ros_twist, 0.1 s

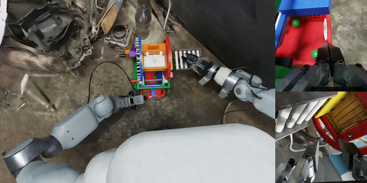R 454 -199 259, 65 72 -24, -56 67 49, 34. L 318 -19 53, 20 -70 -68, -98 -9 -20, 2. Camera 104 48 1194, 22 -2 -98, -9 -100 0

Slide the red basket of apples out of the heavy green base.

right_twist: {linear: {x: 0.000, y: 0.000, z: 0.000}, angular: {x: 0.00, y: 0.00, z: 0.00}}
right_gripper: {position: 0.035}
left_twist: {linear: {x: -0.085, y: 0.003, z: 0.001}, angular: {x: 0.00, y: 0.00, z: 0.00}}
left_gripper: {position: 0.000}
